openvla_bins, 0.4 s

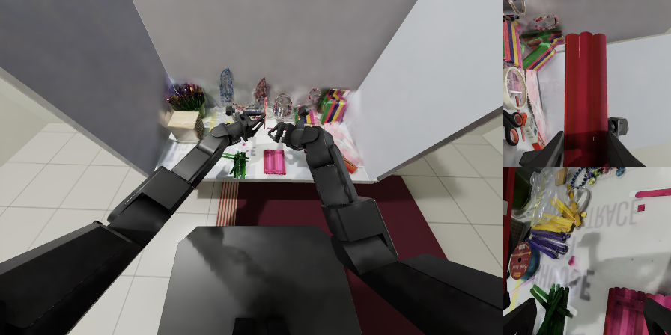R 102 -120 549, -55 -21 81, 79 18 58, 78. L 38 -182 521, 87 -46 17, 0 -35 -94, 31. Base. Camera 528, 0 -51 -86

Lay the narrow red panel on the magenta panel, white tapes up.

137 104 118 124 75 141 161 128 128 128 128 128 128 67 128 128 128
